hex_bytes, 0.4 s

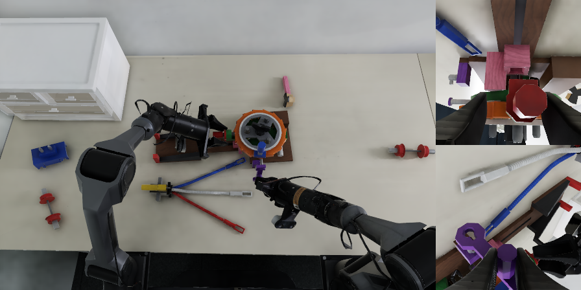R 85 889 240, -63 62 46, -71 -70 -4, 14. L -24 904 390, 76 64 2, -4 2 100, 43. Camera 989, -4 93 37, 100 4 0

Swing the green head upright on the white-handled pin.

800800800800800800FFF8038018738008008008DA
